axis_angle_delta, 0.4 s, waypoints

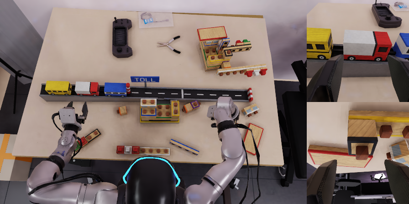R 316 -332 70, -12 -49 -86, 98 -22 -1, 55. L 331 308 144, 97 2 -26, 2 -100 0, 51. Camera 49 -6 985, 34 2 -94, 6 -100 0

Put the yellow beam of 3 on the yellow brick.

right position: -0.2 -1.1 -3.6; rotation: 0.12 -0.91 0.39 0.6; gripper: 5.5
left position: 0.0 0.0 0.0; gripper: 5.1
